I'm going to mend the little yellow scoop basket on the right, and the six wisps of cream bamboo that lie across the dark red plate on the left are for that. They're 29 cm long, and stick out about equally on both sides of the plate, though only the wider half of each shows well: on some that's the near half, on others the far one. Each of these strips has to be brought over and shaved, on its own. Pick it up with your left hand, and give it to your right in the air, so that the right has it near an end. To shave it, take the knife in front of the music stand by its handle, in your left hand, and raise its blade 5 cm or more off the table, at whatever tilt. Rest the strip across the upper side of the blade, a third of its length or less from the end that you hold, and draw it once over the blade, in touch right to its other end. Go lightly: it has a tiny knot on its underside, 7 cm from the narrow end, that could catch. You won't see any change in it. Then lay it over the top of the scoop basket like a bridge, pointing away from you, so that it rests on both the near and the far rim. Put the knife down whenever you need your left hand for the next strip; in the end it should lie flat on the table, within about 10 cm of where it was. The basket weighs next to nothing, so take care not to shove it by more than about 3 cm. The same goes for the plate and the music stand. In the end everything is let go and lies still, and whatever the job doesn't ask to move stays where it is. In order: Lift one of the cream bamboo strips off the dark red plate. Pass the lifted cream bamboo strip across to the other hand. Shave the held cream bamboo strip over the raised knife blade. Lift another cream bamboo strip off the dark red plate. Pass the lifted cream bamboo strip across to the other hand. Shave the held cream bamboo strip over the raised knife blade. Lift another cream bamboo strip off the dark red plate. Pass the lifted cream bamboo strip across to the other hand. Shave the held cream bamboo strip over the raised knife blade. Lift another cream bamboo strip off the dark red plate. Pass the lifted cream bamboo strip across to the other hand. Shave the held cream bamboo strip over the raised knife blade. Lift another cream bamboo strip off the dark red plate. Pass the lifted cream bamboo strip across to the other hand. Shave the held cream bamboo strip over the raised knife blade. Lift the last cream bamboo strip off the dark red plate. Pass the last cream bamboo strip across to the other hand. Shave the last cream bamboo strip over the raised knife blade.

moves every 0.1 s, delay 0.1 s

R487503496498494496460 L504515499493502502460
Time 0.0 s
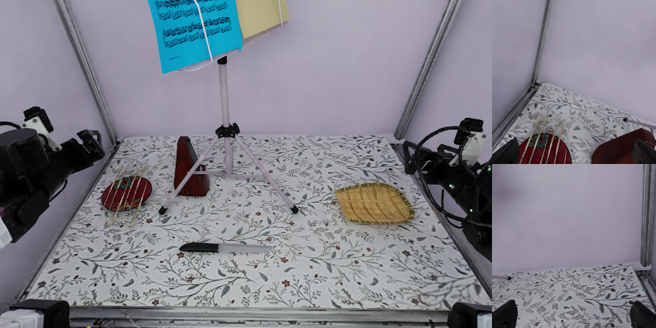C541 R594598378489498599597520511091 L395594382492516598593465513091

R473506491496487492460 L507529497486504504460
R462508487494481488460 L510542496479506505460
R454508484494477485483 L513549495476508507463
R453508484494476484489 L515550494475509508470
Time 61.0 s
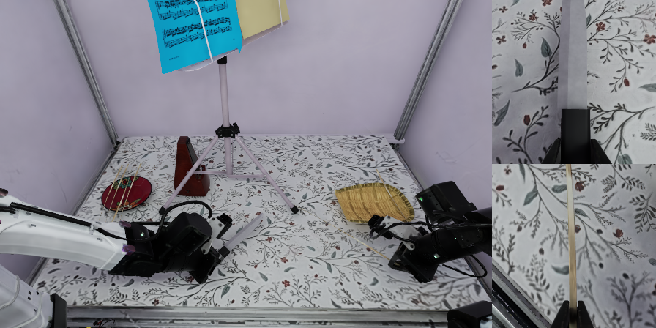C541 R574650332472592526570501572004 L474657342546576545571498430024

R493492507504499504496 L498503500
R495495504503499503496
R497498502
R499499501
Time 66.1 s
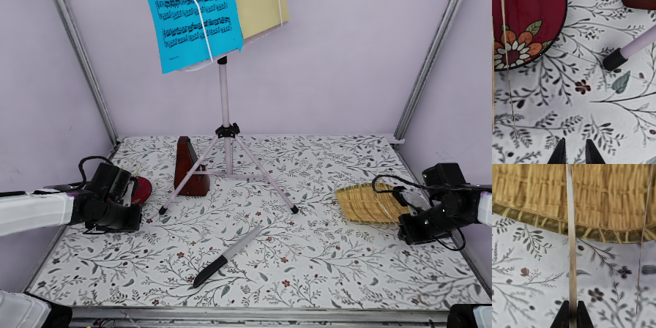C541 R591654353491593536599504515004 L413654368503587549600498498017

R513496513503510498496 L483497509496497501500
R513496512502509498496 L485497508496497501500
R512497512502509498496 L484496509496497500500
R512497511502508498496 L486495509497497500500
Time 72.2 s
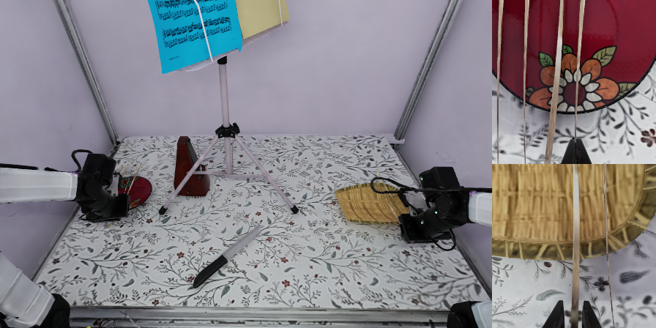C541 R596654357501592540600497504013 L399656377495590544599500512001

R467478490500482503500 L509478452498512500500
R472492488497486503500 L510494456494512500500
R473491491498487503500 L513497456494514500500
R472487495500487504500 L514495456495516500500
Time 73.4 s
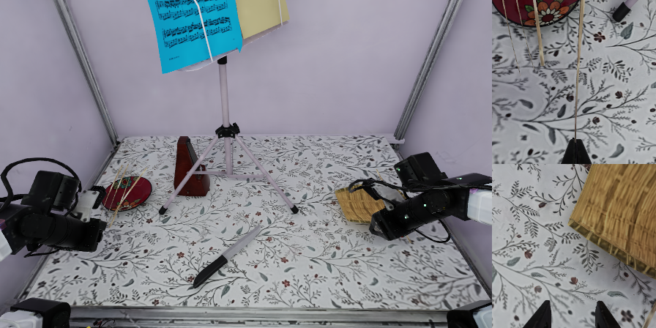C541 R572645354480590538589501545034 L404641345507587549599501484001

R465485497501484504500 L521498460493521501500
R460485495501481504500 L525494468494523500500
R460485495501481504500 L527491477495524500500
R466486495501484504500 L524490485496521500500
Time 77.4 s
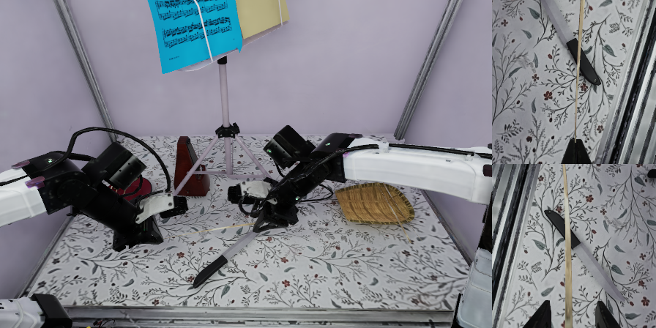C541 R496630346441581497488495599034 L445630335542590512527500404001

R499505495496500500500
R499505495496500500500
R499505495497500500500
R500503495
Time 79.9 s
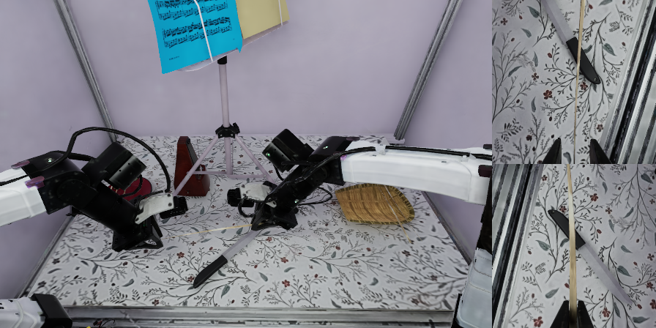C541 R495632344441581494489499599004 L445629335541590511527500404023

R519521510500514501496 L495492498
R518507516501521503496 L496495497
R512489526504525506496 L506510498500494499528
R510482530506526507496 L517522500500488498528
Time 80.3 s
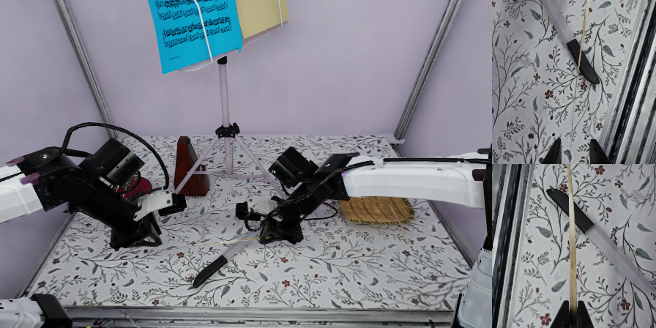C541 R501641343443582497501504600004 L445627335541590512528500404034

R509485526506521505496 L518524502500487498518
R510491524505520503496 L523532504500483497500
R511494523504520502496 L525533509501478496500
R511494520504517502496 L523532508501480496500
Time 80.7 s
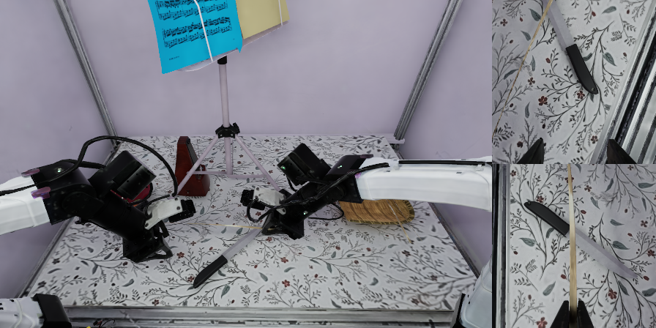C541 R502639347441580508518503598004 L451634334541590517538500408051

R511492520504516502496 L525533509502478496500
R511490521504516502496 L527532513503476494500
R510491519504514502496 L524528511503479495500
R510492518504514502496 L524532511502479495500
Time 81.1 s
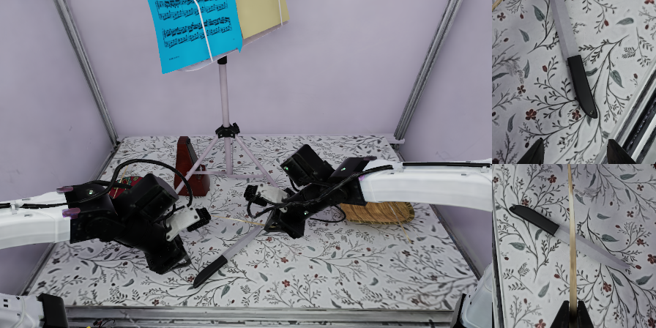C541 R503638350442580514529504596004 L459644334539589523552500415051

R511493517505513502496 L525531513503478494500
R510493516505512502496 L522530511503480495500
R509492516505511502496 L519532512503484496500
R508491516505510502496 L515528515503487496500
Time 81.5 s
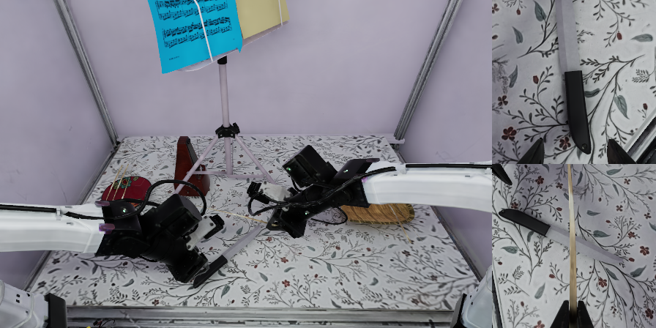C541 R505639351443580518535504593004 L465651336536588529563499422051

R508491515505509501496 L512526515503490496500
R508492513505507501496 L508521511503493497500
R507492512505506501496 L505518508502496498500
R507492512505505501496 L504516507502497498500
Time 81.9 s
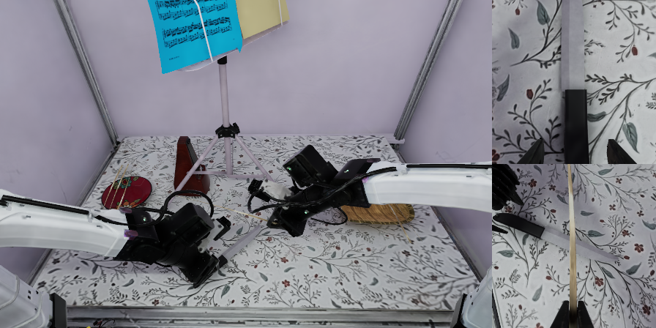C541 R505638352443580521539504592004 L469658339536587533569499428051

R507492511505505501496 L502517507502498499500
R507492511505505501496 L500517506
R506493510504504501496 L499516505
R503495507503503501496 L499516505
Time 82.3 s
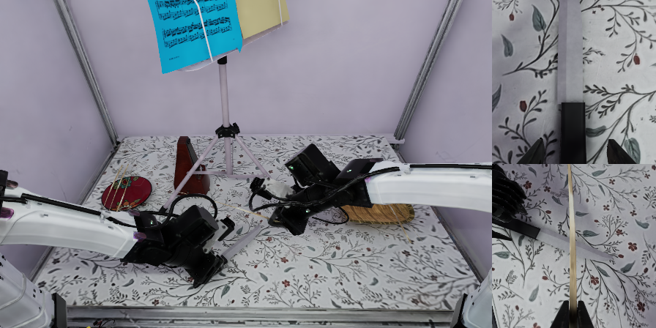C541 R506637353444579524542502591004 L472660340537586534569498428051

R501499504 L498517505
R500502501 L497516504
R500502500 L496513503
L494510502
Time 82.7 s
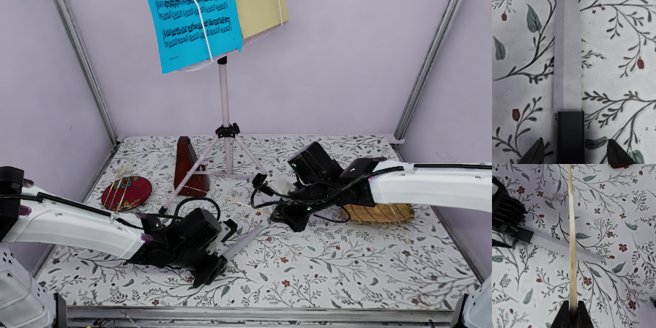C541 R507636355444578527544500590004 L473663341538586534569498428051

L493509502
L492509501
L492509501
L493508501
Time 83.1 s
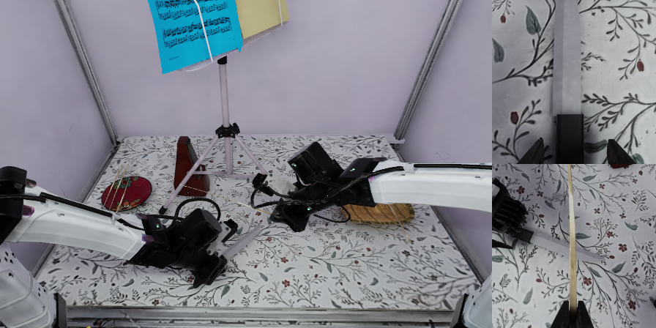C541 R507636355444578527544500590004 L473664341538586534569498428051

L496505502
L498501503
L499500502
hold
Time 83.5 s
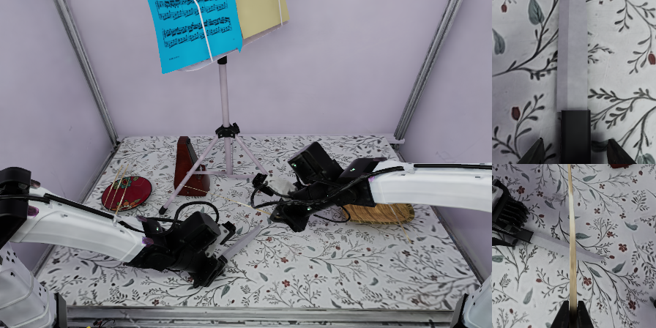C541 R507636355444578527544500590004 L472665342537586535570499429051

hold
hold
hold
L500500499499500500460
L500500499499500500460
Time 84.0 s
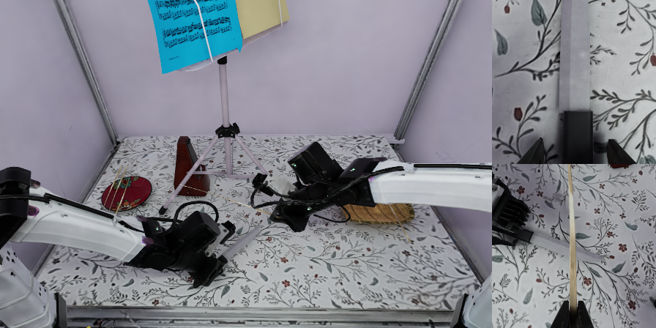C541 R507636355444578527544500590004 L472665342537586535570499429044

L500500499499500500463
L499500499499500501477
L499500499499500501477
L499500499499500501477
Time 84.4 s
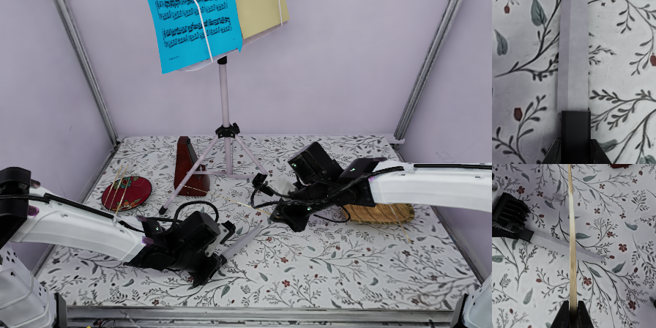C541 R507636355444578527544500590004 L472665342537586535570499429024

R500501500 L502485498500499500490
R500503501 L504471497500498500490
R500503501 L504468497
R500504501 L512458494501494499490
R500505501501499499496 L520453491502492497490
R500505502 L524452489502491497490
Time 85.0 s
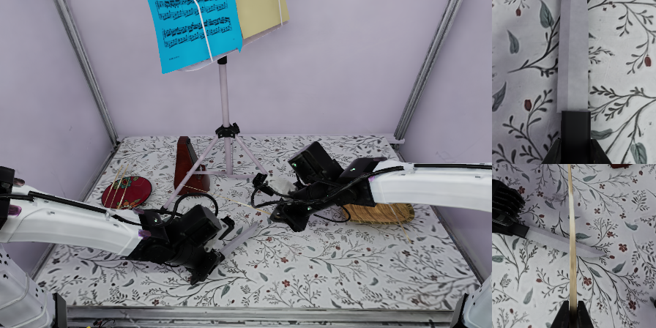C541 R507636355444578527544500590004 L472660341533588535572500431024

R500506502 L524451489502489496490
R501507503 L518454491502488497490
R501507503 L514458492502488497490
R501507502 L510467494502491498490
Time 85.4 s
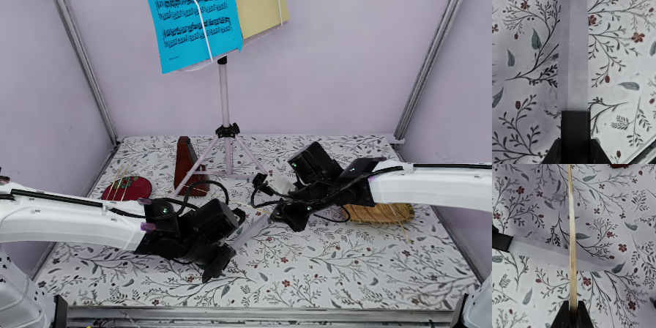C541 R507636356444578527544500590004 L479648337532587537577499436024

R501508501 L505472497502493499490
R501508501 L503475499502495499490
R501509501 L504475499503496499490
R501509501501498498496 L506475499503497498490
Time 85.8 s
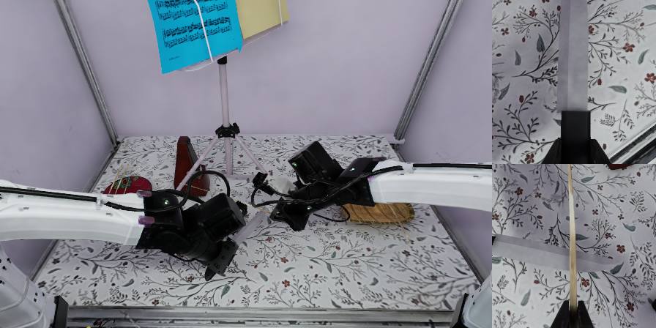C541 R507637356443578528544500590004 L480642336529587539581499442024

R501509500 L506479499503498498490
R501511500 L506483500503499497490
R501513500 L505486501503499497490
R501516499 L506487500503500497490
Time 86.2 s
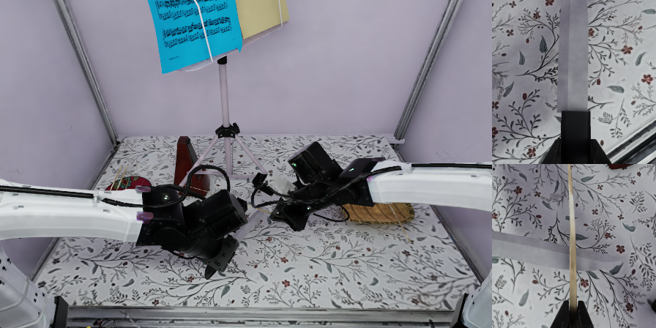C541 R507637356443578528544499590004 L480640336528588539582500442024

R501516499 L506487501503500497490
R501515500 L506487501503500497490
R500510500 L506487501503500497490
R500508500 L506489501503500497490
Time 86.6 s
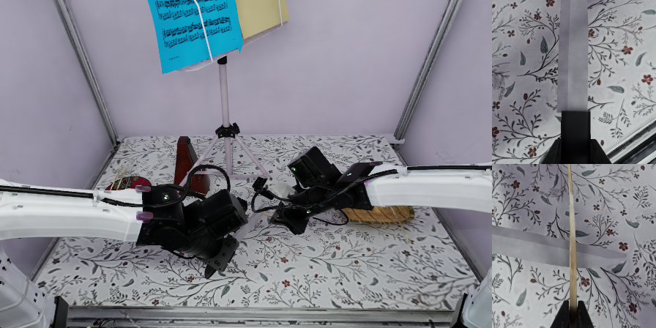C541 R507640356444578527543499590004 L481638336528587540582500442024

R500506500 L503492500502499498490
R501507500 L501495500
R501507500 L500496501
R501507499 L500497501
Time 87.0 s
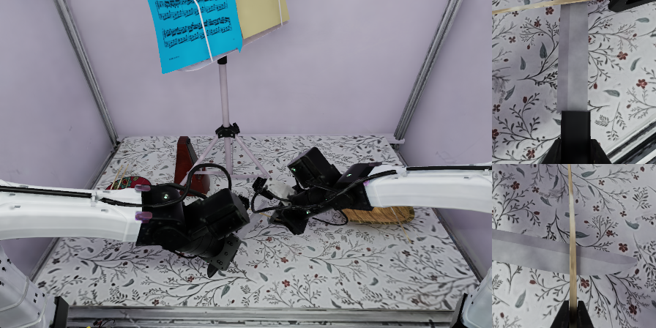C541 R507640356443578528543499590004 L482637336529586542582500443024

R501506499 L500498500
R501504500
R501504500
R501503499
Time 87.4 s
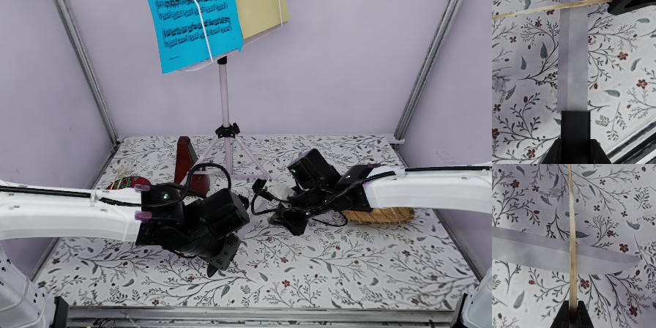C541 R507641356443578528543499591004 L482637336529586542582500443024

R502503499 L501498501
R502503499 L501498500
R502502499 L501498500
R502502499 L501498501
R502503499 L502498501
R502502499 L502498501
R502502499 L502498501
R502502499 L502498501
R502502499 L501498501
R502502499 L501499500
R502502499 L501498500
R502502499 L501499501
R502502498 L501499500
R502502498 L501499500
R502502499
R504503498
R506503497
R512504494
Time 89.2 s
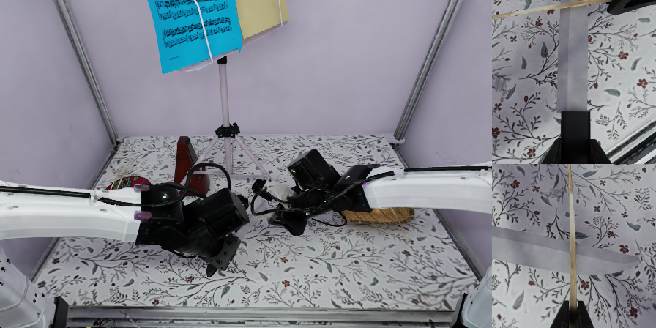C541 R507641356443577528542499591004 L481637335529586542582500443024

R517505493 L501499501
R524505490 L501498502
R529504490 L501498503
R534503488 L500498504
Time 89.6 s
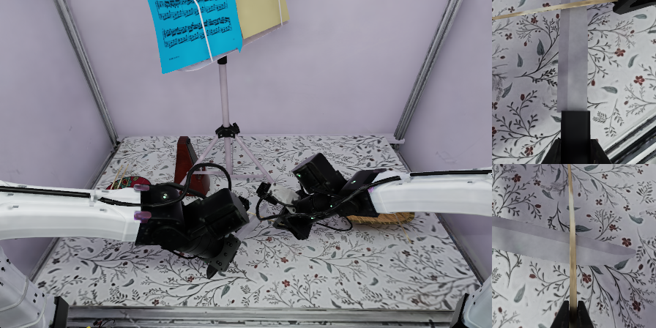C541 R510643354443577527542499591004 L482637335530587540581499442024

R536503486 L500498504
R538504484 L499499504
R538504482499499499496 L499500503
R538505481 L499501502
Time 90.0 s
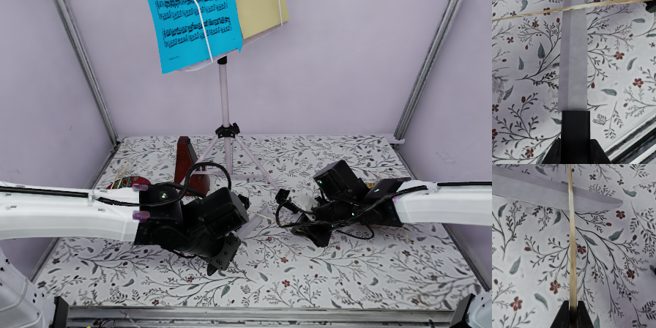C541 R523646350445578529545498589004 L482636335530586542582499442024

R537505481499498499496 L499502501
R536506480499497499496 L499503500
R535505480499497499496 L499503499
R534505480499496499496 L499504497
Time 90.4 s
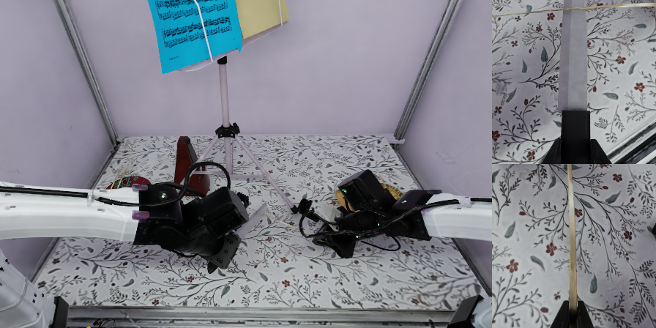C541 R535649346448580528546499589004 L482636336530585543582500443024

R534505481499496499496 L499504497
R533505481500496499496 L499504496
R532504482500495500496 L499504497
R530503482501495501496 L499504497498502501490
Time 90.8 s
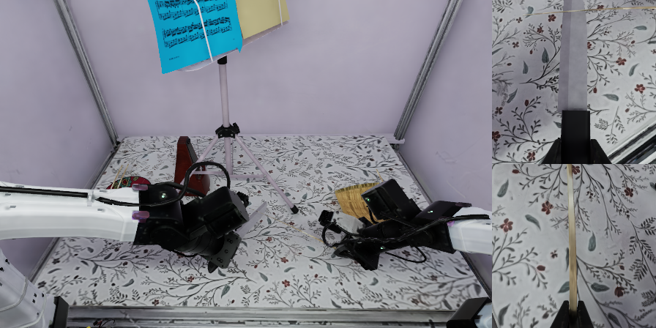C541 R547653340451583527547499588004 L482636336530585544583500444024

R529503483501495501496 L499504497
R528504483501495501496 L499504496
R528504483501494501496 L499504496
R526503485501494502496 L499504497
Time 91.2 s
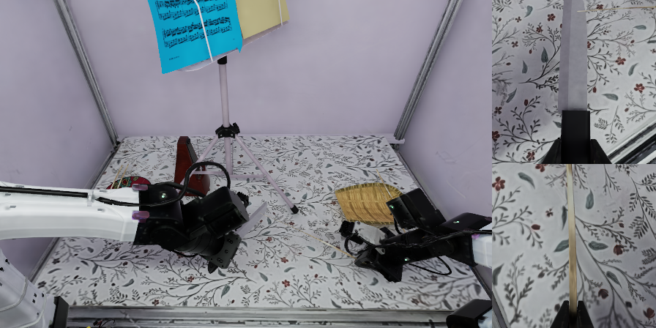C541 R559656335454585526548499588004 L482636336530585543582499443024

R523502486502493502496 L499503498
R516494491502497502496 L492516503501504499490
R511487496502500502496 L486528508504507497490
R505484500503502502496 L484532509505508497490
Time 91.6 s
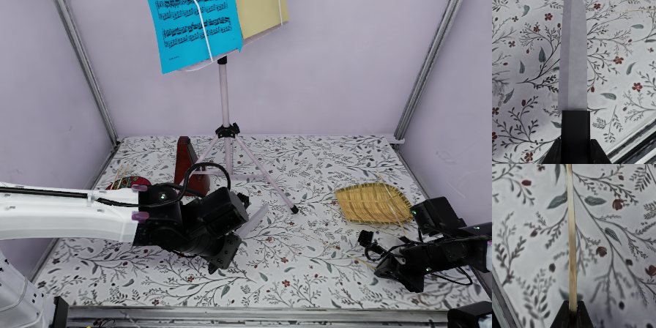C541 R570659330458587524550501587004 L481639336533584543581498441024

R502479505502505501496 L485531513507509496490
R499475511503508501496 L495523514508510494490
R499472516503510500496 L497521513508510493490
R499471519505510500496 L498516512507509494490
